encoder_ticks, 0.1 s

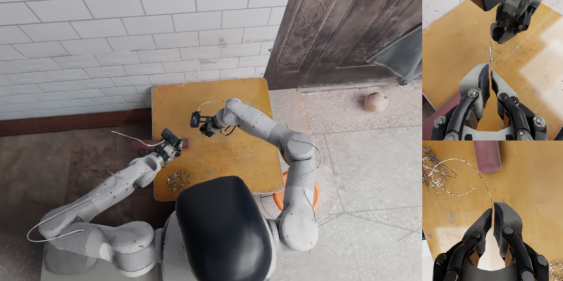R joints -10 -68 -14 -66 0 -32 46, 477 19 142, -4 56 -83, 96 -21 -19, 1. L joints 54 -22 -20 -123 29 7 -12, 411 120 230, 61 -64 -47, -72 -69 0, 1. Camera 55 3 1327, 30 -2 -95, -9 -100 -1
1939,1271,1889,1293,2049,1687,2574,1,2662,1800,1817,650,2382,2131,1917,1

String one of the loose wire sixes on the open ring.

1944,1281,1890,1289,2051,1675,2580,16,2662,1800,1817,650,2382,2131,1917,0
